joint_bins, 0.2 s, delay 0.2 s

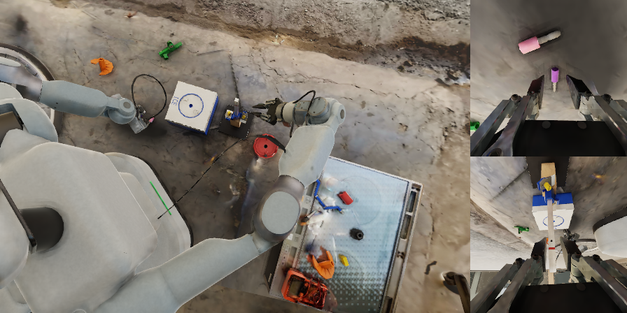R joints 14 84 -73 29 -133 -22 83, 528 63 315, -41 59 -70, -81 -58 -1, 23. L joints 91 -33 2 -102 43 38 48, 119 414 30, 0 26 -97, -100 0 0, 35. Camera 319 -126 1253, 6 9 -99, 83 -56 0

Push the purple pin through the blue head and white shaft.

128 128 128 128 128 128 128 59 132 121 120 132 137 121 132 84
